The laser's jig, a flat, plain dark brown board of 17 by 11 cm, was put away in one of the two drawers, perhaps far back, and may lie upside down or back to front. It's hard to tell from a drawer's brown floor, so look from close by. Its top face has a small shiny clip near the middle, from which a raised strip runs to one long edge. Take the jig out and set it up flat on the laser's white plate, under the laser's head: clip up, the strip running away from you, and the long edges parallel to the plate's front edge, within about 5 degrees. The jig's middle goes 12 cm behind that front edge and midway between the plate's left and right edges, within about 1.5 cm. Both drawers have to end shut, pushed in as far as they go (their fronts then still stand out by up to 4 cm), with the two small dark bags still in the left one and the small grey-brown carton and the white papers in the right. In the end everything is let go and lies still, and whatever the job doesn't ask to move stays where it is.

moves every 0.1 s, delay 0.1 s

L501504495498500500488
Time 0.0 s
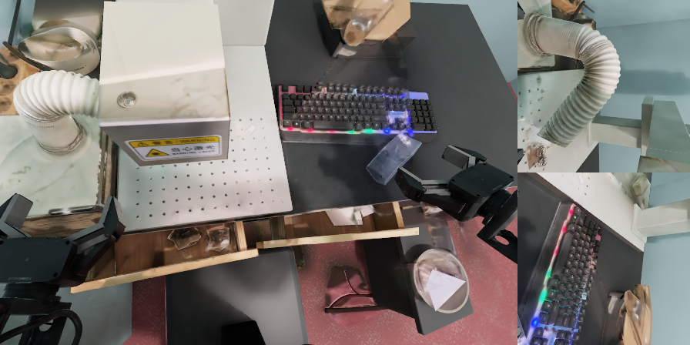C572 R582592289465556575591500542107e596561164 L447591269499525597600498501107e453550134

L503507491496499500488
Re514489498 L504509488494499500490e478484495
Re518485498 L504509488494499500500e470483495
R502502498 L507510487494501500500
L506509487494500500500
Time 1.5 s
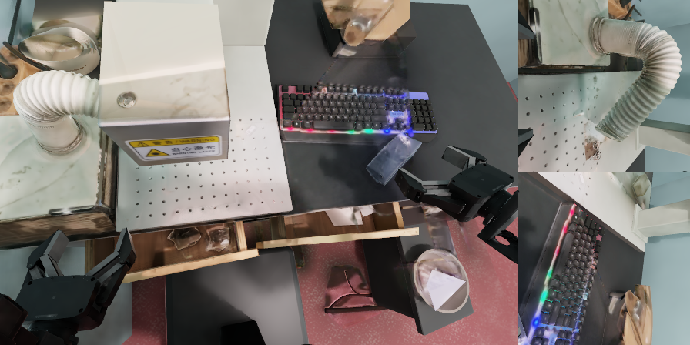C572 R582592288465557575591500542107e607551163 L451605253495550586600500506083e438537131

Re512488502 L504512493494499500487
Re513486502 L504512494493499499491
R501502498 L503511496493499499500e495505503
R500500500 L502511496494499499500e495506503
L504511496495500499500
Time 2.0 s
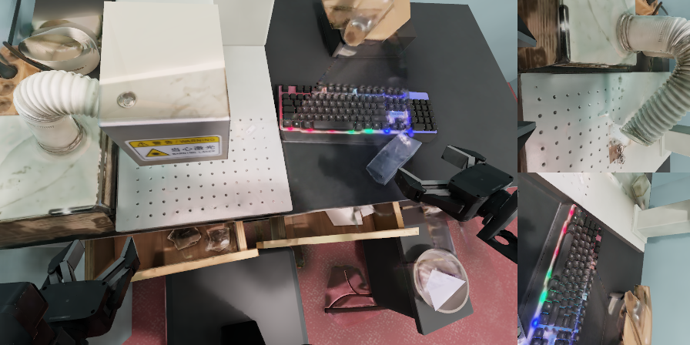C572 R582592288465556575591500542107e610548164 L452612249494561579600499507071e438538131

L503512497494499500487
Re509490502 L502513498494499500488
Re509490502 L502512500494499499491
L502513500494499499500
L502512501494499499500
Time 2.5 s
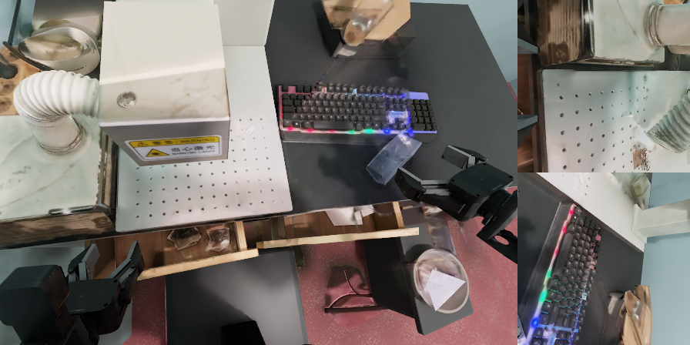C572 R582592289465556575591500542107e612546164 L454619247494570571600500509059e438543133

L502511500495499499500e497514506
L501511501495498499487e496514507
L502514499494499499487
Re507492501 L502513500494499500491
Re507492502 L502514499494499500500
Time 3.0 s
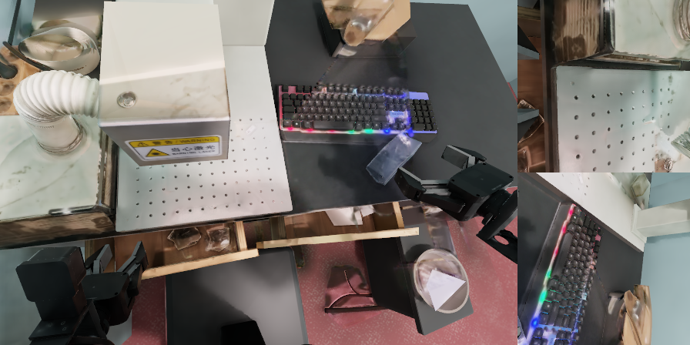C572 R582592289465556575591500542107e612546164 L454626246493578562599500511047e438551136

L502513500494499499500
L501512500494499499500
L500512501495499500488e497515510
L500513501495499500488e496515511
L501514500494499499492
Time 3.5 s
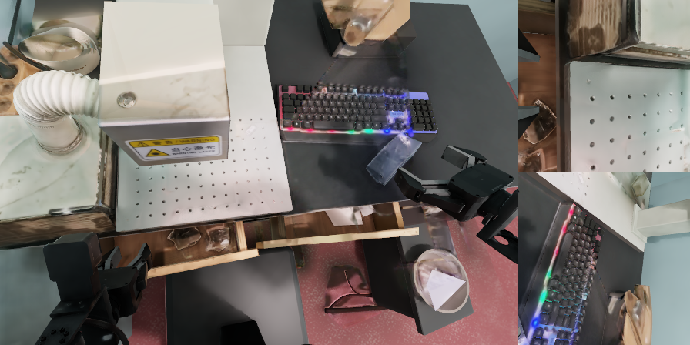C572 R582592289465556575591500542107e614544165 L455633245493584553599500513038e441559140

Re506492502 L501514500494499499500
Re507492502 L500514500494499500500
L500513500495499500500
R498502498500498499500 L500512501496499499500e495511510
R496503496500496498500 L499514500497499499500e491508510
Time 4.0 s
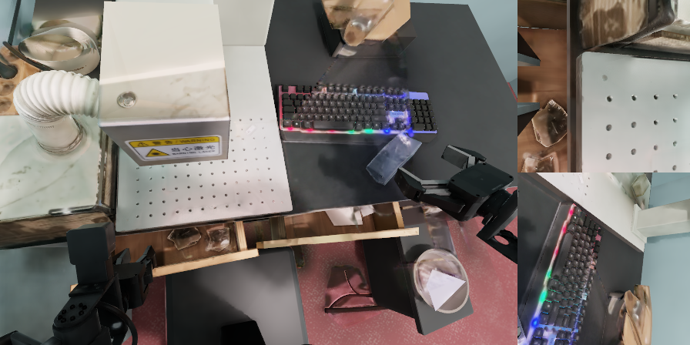C572 R582592288465556575590499543107e615542165 L457640243494590544599499515036e442566145

R494505494500495497500 L497515501497500501500
R493506494500495497500 L500515499496500500500
R492506494499495498500 L502514500497500499500
R492505494499495498500e512487506 L501514500497500499500e495506508
R494504496500496498500e511487505 L501511500e493505507
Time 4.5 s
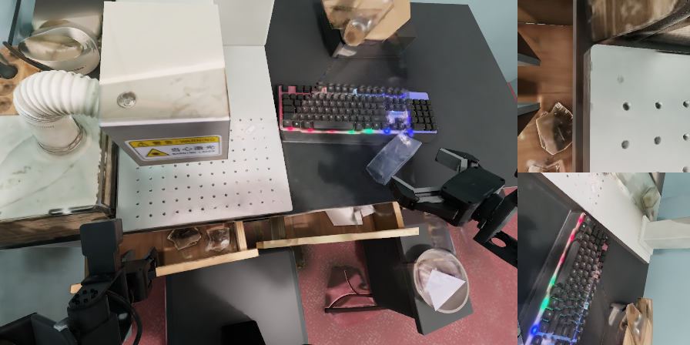C572 R579594286462558572586495550107e617539166 L456648243495592538599499515036e441569149

R493507493499494497495 L499510499498500500500
R491508492499492496495 L501512495496500500500
R489508491500491496500 L502513495496500500500
R489508491500492496500 L502511496497500499500
R489509490499493496500 L502506492497500499500
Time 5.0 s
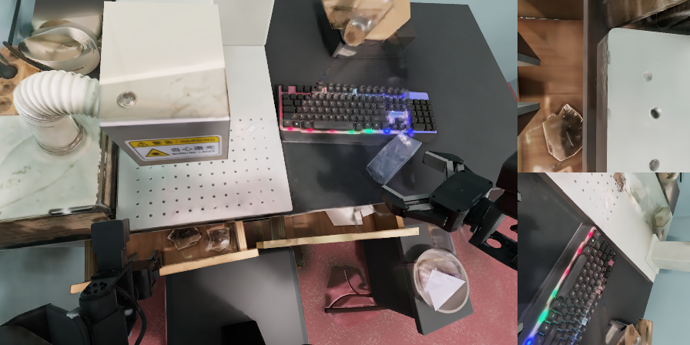C572 R576597283458561567580489560102e621535168 L456653241495594534599500515036e440571151

R488508490499492496500 L502502489e493495497
R487507490500491496500 L502500485498500500500e492491494
R488506491500491497500 L503502483497501500500
R489506492499493497494e512489512 L503502482497501500500
R491506493499494497494e512490513 L503501482
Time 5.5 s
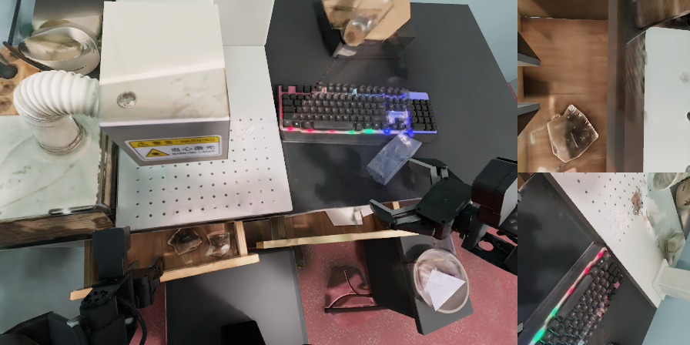C572 R571601279454565560569483570101e626531172 L457653236495595531599500515036e438568148

R491506492499493497500 L503501481
R491505493500494498500 L503502480498501499500
R490505493500494498500 L503502480
R492505494500495498500 L503501483
R492505494500495498500 L503501484498500500500
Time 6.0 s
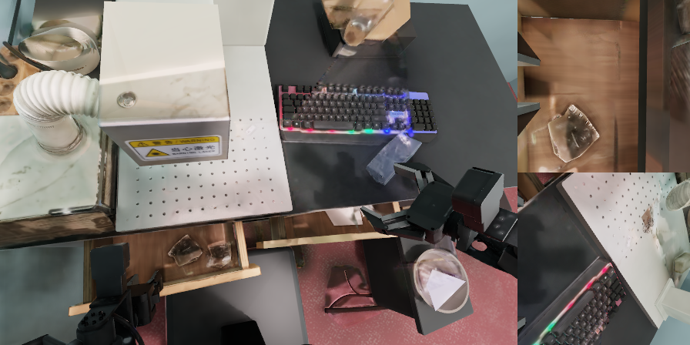C572 R568604276452568555560480577096e630529176 L458653228496595530599500515036e437563144

R491505493499494498500 L503501483
R491505492499494497500 L503501481498500500500
R491505492500494497500 L503502480497501500500
R490505492500494498500 L503502481
R491504493499495499500e509494514 L503501484
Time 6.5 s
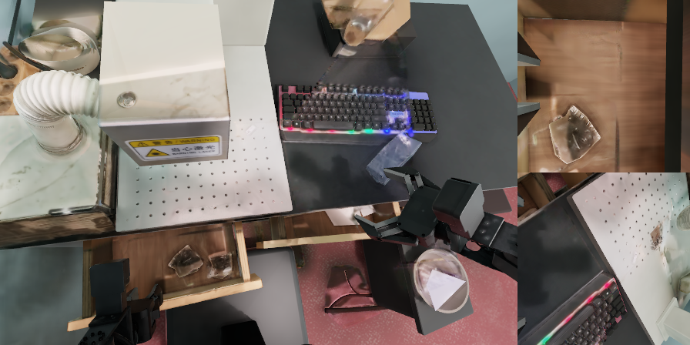C572 R565607273451571551551477583096e633527181 L459654222495596528599500515036e436557141

R491504494499495498495e509494515 L503501483
R491505493500494497495 L503501482498500499500
R490505493500493497500 L504501480
R490505491499493498500 L503501480
R489504492500493498500 L503501480497501500500
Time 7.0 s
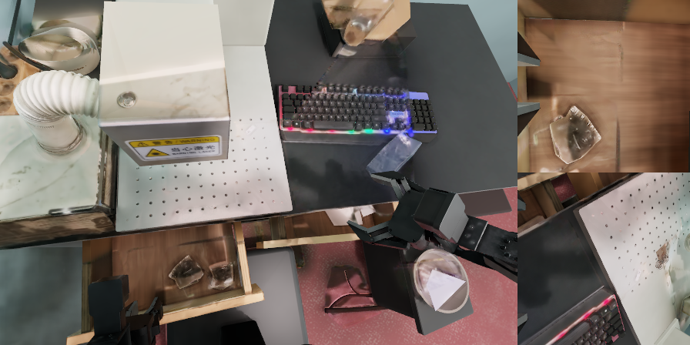C572 R562609271451574546542474587091e636526187 L459653215496596528599500516036e436552138

R491504493500495498500 L503502482497501500500
R491504493499495498500 L503502483
R490505492499494498500 L503501482
R489504492500493498500 L504501479497501499500
R490504492500494498500 L504502479497501499500
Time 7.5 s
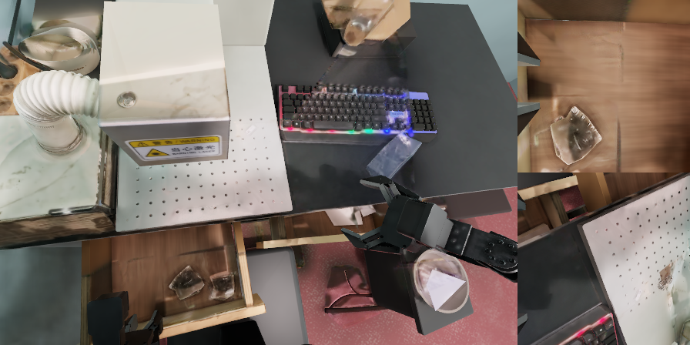C572 R559612268451577541531472591091e638526193 L460653208496597526599500515036e435547136

R490505491499494498500 L503502480
R491504492499495498500 L503501483
R490503494500495498494 L503502481497500500500
R489503494500494498494 L503501481
R489504492500493498500 L503501480
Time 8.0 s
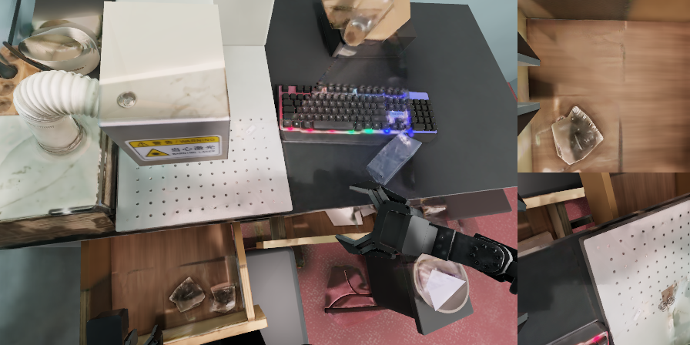C572 R556614265452580536522471593087e641526201 L461653202496597525599500515036e434542134

R490504492500493498500 L504502479497501499500
R490505492500493498500 L504502479497501499500
R491503494500495499500 L503501482
R491503493499495499500 L503501482
R490503493500494498500 L502501483
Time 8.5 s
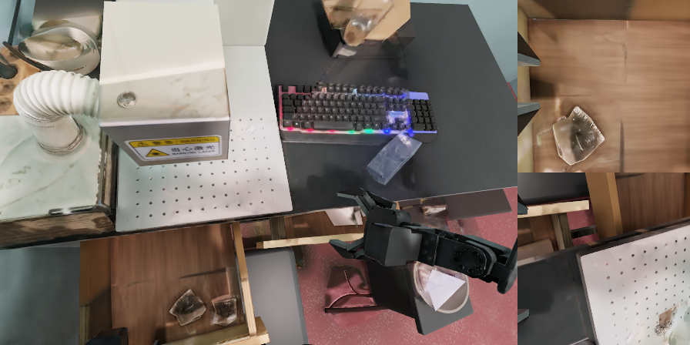C572 R553617262453582531512471595086e642526210 L462654195497597524599500515036e434538132

R490503493500494498500 L503501483
R491503493499495499500 L502501483497501500500
R492503494499496499500 L502501484
R492502495500496499500 L502501486
R492502495500495499500 L502501487
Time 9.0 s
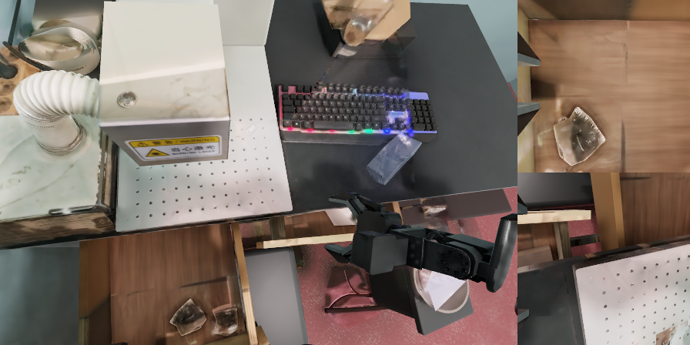C572 R550619260454584528503470595086e643527220 L463654190497597522599500515036e434535132

R493502494500496499500 L502501488
R495501496 L502501489
R495501495499497500494 L502501491
R495502495499496499495 L501501492
R495502495500496499500 L501501493
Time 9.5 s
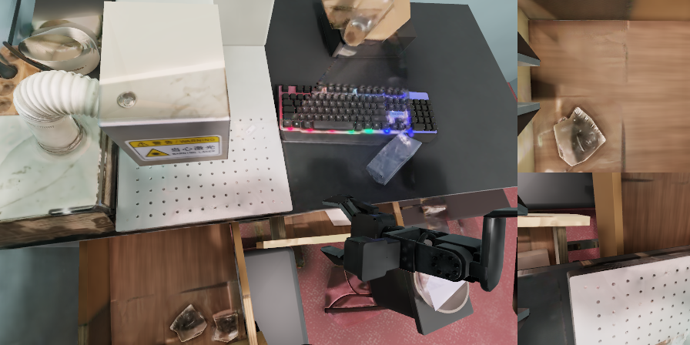C572 R548620259455586525498471596081e642526230 L463654187497597522599500515036e434533131

R495502496500496499500 L501501493
R495503494499497499500e493494531 L501501493
R495503496500497499500 L502501493
R495503495499497499500 L502501492
R496504494499496498500 L502501492
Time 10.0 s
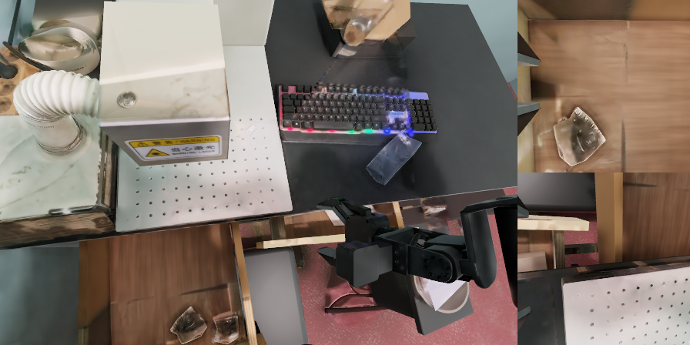C572 R547621258456587523492471595081e639523243 L463654186497597522599500515036e434532131

R496503495500496498500 L501501492
R495503494500497499500 L501501493
R495503494499497499500 L501500493
R496503494499497499500 L501500493
R497502497 L502501494
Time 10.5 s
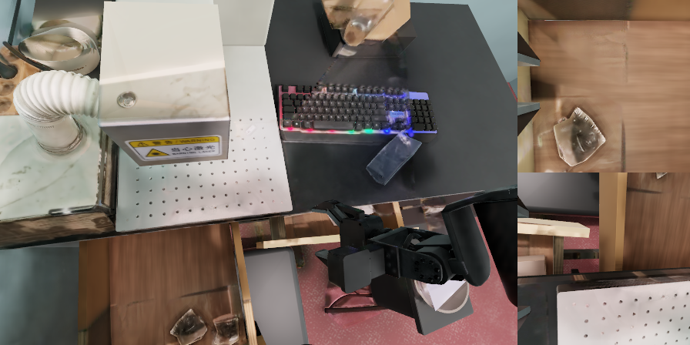C572 R545622257458588521486471595081e635523251 L463654185497597522599500515036e434532131

R498501496 L502501495
R498500497 L501501496
R498500497 L501501497
R498500497 L501501497
R498500497 L501501497
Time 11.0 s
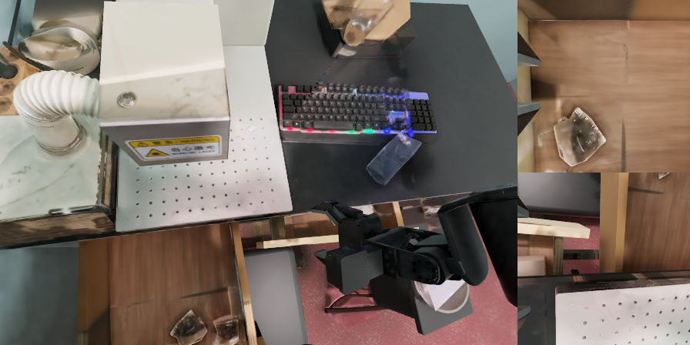C572 R545622256458588521486471595081e635523253 L464654184497598522599500514036e434531131

R499500498 L501500498
hold
hold
hold
R504504499499501500486
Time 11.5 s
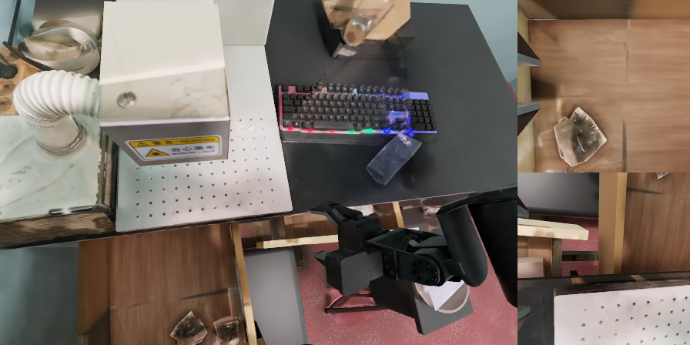C572 R545622256457588521486471595081e635523252 L464654183497598521599500514036e434531131

R508508499498501500486
R513512500499501499490
R513512500499501498500
R513512499498502498500
R512511500
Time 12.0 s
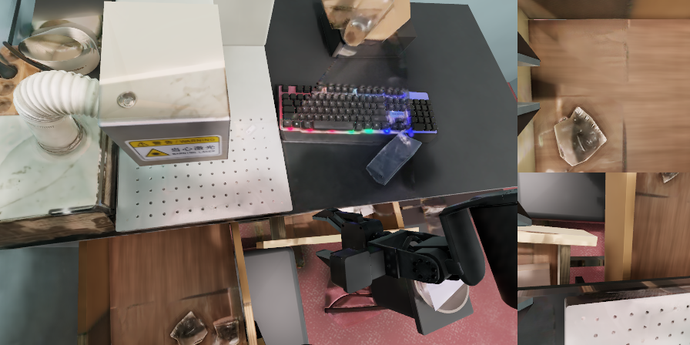C572 R549627255458589518487474596068e636523249 L464654183497598521599500514036e434531131

R513511500499501498500
R512510499
R511510501499501499487
R512511500498502499487
R513511500499502498490e500500499
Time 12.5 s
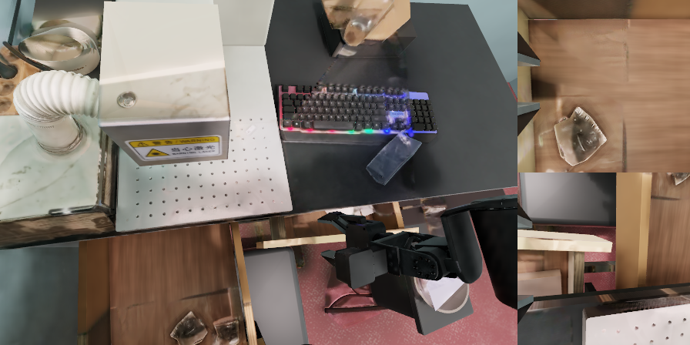C572 R554632254460590517488477597057e638523246 L464654183497598521599500514036e434531131

R512511500499502498500e500500500
R512511499
R513512499498501498500
R513512498498501498500
R511510499
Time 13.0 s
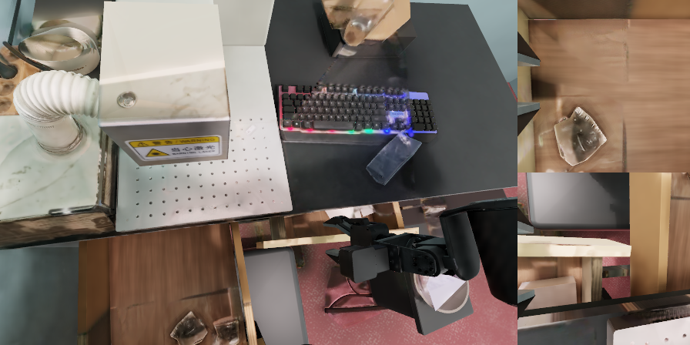C572 R560637254463591516490479597055e638524245 L464654183497598521599500514036e434531131

R510512498499501499494
R509514499498502499494
R508514500499501498495
R509514500
R508514499499500499500
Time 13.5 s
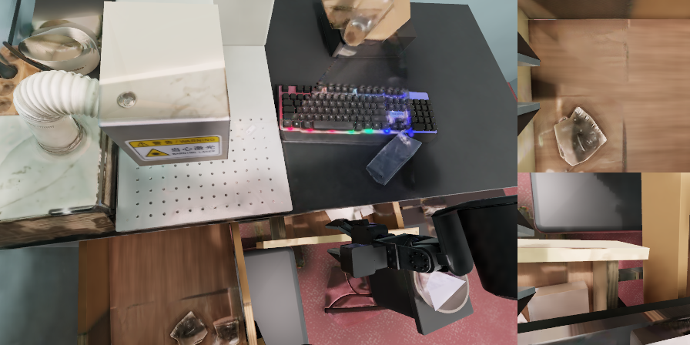C572 R563643253464592515491481598049e636525248 L464654183497598521599500514036e434531131

R508514499
R505514500
R503515500
R502516500
R502516500
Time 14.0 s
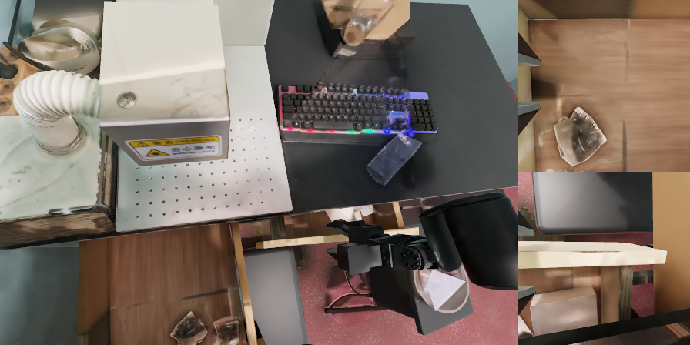C572 R565650253464592514491481598048e634528253 L464654183497598521599500514036e434531131

R501515500
R502509494499500499490
R503504488499500499490
R503502490500500500493
R503501488
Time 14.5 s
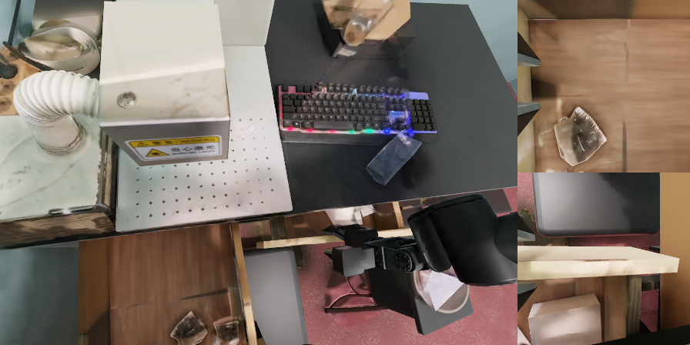C572 R565653251465592514491482598039e632531256 L464654183497598521599500514036e434531131

R504501485
R504501480
R505501478
R504501479
R504501479
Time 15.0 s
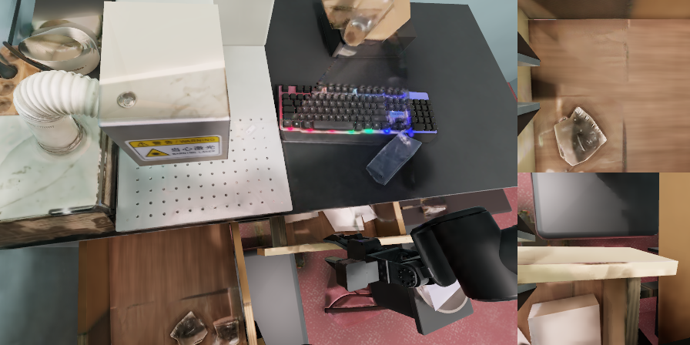C572 R566653245464592515491480598039e632532254 L464654183497598521599500514036e434531131

R504501480
R504501479
R505501478
R505501478
R504501482
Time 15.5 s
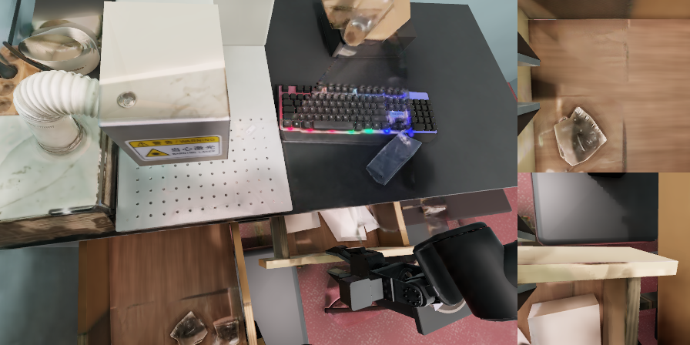C572 R567653238464592515491480598039e633533253 L464654183497598521599500514036e434531131

R504501483
R504501482
R505501479
R505501478
R505501478
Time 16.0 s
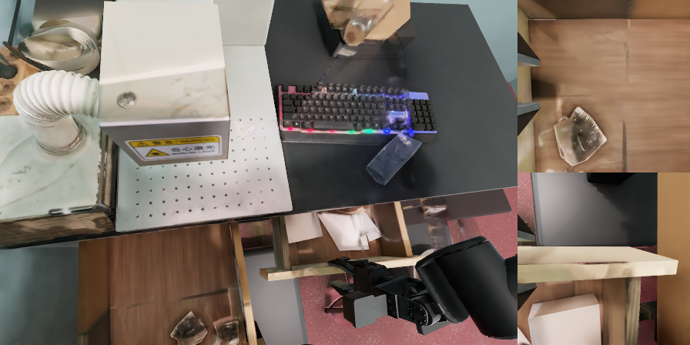C572 R568653233464592515491480598039e633535252 L464654183497598521599500514036e434531131

R504501482
R504501482
R504501482
R505500480
R505500479e502504493
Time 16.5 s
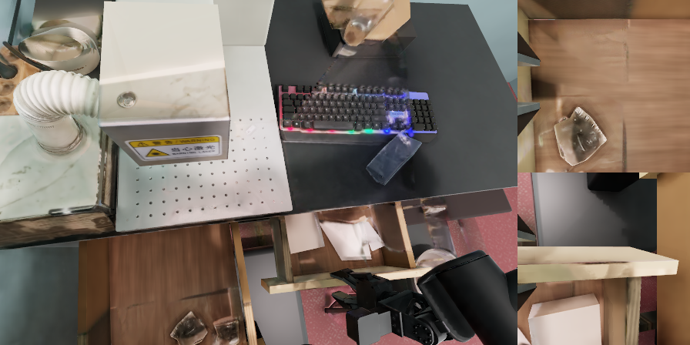C572 R569653225464592515491480598039e633537251 L464654183497598521599500514036e434531131

R505501479
R504501483
R504501484
R504501484
R504501482
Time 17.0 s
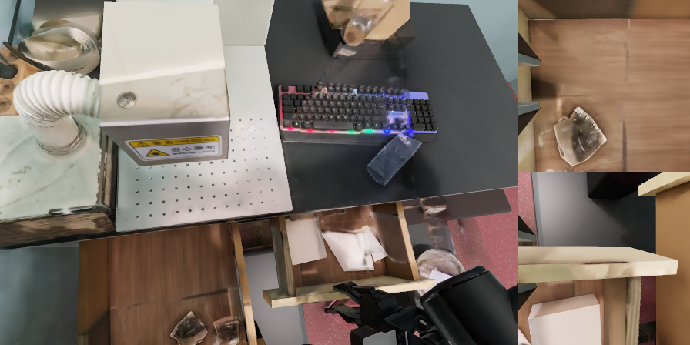C572 R570653218464592515491481598039e633539249 L464654183497598521599500514036e434531131

R504501481
R504501482
R504501484
R504501485
R504501487
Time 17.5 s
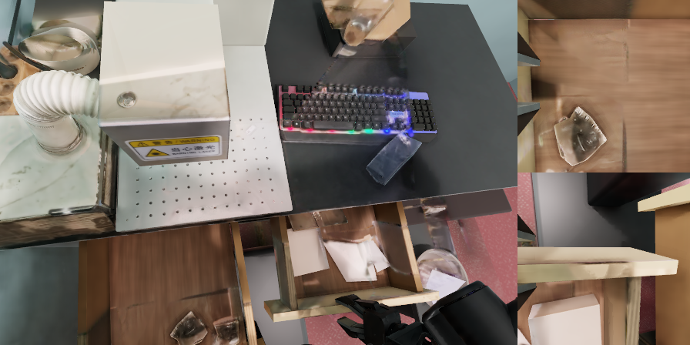C572 R571653212464592515491481598039e632542248 L464654183497598521599500514036e434531131

R504501488
R504501488
R503501489
R503501489
R503500491
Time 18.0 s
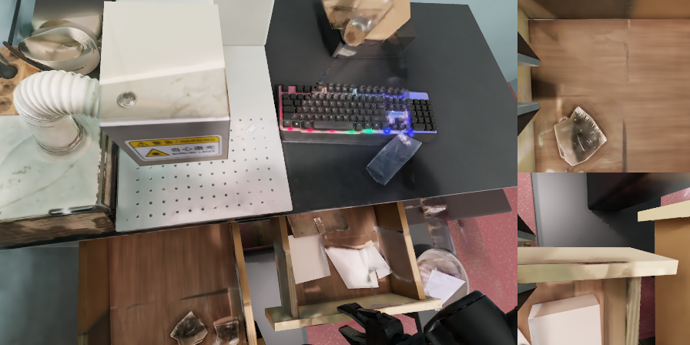C572 R572653208464592515491481598039e632544247 L464654183497598521599500514036e434531131

R503500491
R503500492
R503501491
R503501492
R503501493
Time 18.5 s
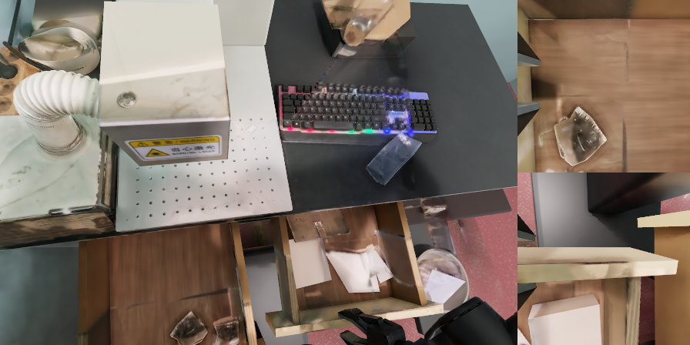C572 R572653205464592515491481598039e632545247 L464654183497598521599500514036e434531131

R503501493
R503501493
R503501492
R503501492
R503501492
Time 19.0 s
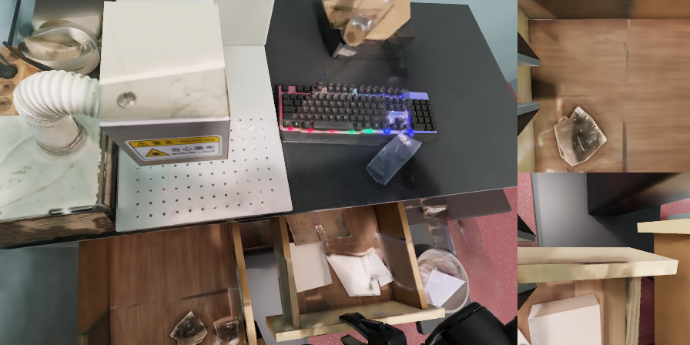C572 R572653203464592515491481598039e631546246 L464654183497598521599500514036e434531131

R503501492
R503501494
R503500496
R502500498
R502501498
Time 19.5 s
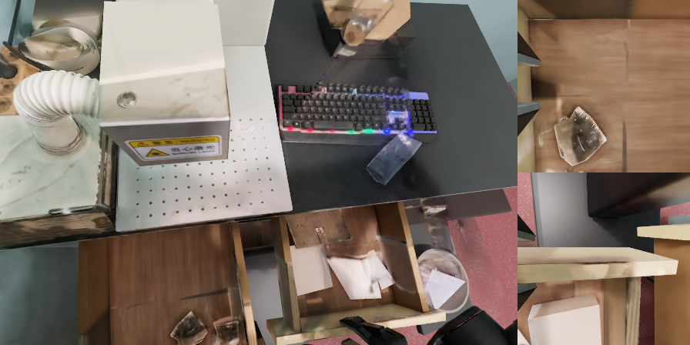C572 R573653201464592514491481598039e631547246 L464654183497598521599500514036e434531131

R502501498
R502501498
R502500498
R502500498
R502500498
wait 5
R501495501501500499500 L500496504499498498500
R502490501503501499500 L499491508499497497500
R500486502503501500500 L497489512500497497500
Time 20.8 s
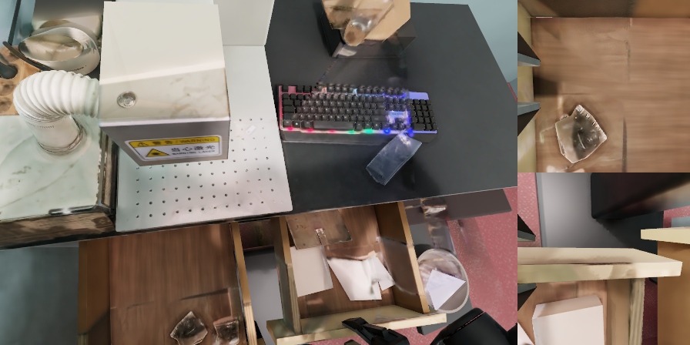C572 R574652201466593515491480598039e632546245 L464652184499598520599498517036e434531131

R499486503503501500500 L497489512500498497500
R499486504504501500500 L497489512500498497500
R498486505505501501500 L497489513500497497500
R498486505504501501500 L497489512500497497500
R498487505504501500500 L497489512500498497500
